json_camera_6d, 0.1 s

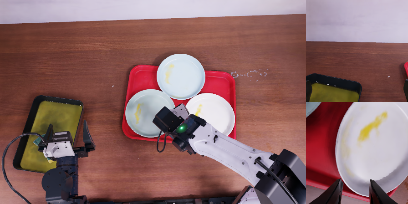R 140 95 850, 31 -1 95, 78 -57 -26, 27. L -248 72 746, -12 -89 43, 99 -11 5, 96. Camera 902, 0 -37 -93
{"right": {"position": [0.140, 0.095, 0.850], "rotation": [-0.549, -0.819, 0.168, 0.775, -0.574, -0.264], "gripper": 0.027}, "left": {"position": [-0.248, 0.072, 0.746], "rotation": [0.002, -0.434, -0.901, 0.993, -0.108, 0.054], "gripper": 0.096}}

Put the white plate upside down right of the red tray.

{"right": {"position": [0.123, 0.090, 0.851], "rotation": [-0.545, -0.812, 0.209, 0.773, -0.583, -0.250], "gripper": 0.026}, "left": {"position": [-0.248, 0.072, 0.746], "rotation": [0.002, -0.434, -0.901, 0.993, -0.108, 0.054], "gripper": 0.096}}
